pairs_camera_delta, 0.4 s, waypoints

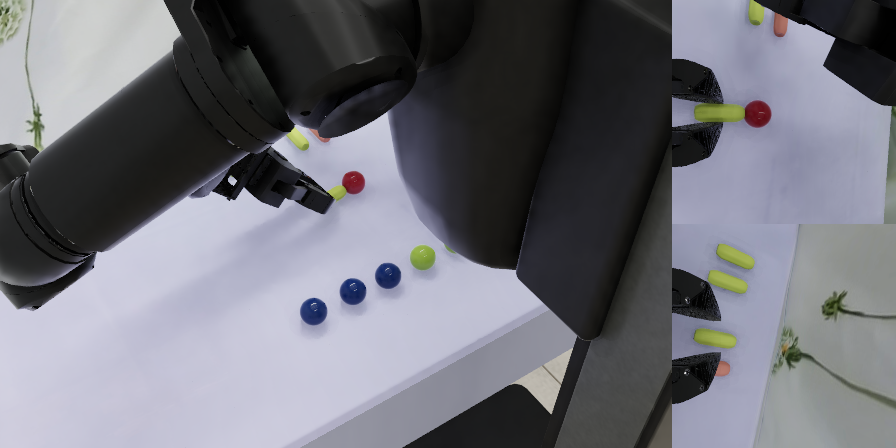R -52 -162 1242, -42 26 87, 72 -48 50, 33. L -16 -38 1181, 55 21 81, 62 55 -56, 17. Camera 823, 0 -71 -70

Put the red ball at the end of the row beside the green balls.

R: position x=+53 y=+45 z=-46 rotation rx=+1.9 ry=-31.2 rz=-25.7 grip=+14 | L: position x=+0 y=+0 z=+0 rotation rx=+0.0 ry=+0.1 rz=+0.0 grip=-10
